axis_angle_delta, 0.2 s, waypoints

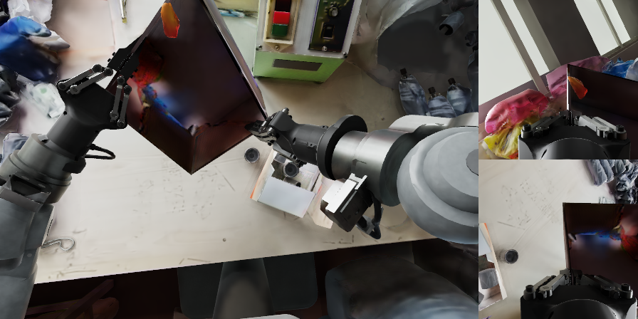R 364 -48 213, 32 53 -79, 59 54 60, 5. L 478 86 318, 75 -66 0, -59 -67 -45, 5. Camera 296 -28 699, 4 0 -100, -11 -99 -1

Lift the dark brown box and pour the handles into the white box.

right position: 0.1 8.9 -4.4; rotation: 0.01 0.97 0.24 17.8; gripper: 0.0
left position: 2.3 9.3 -8.2; rotation: 0.09 0.99 0.15 18.2; gripper: 0.0
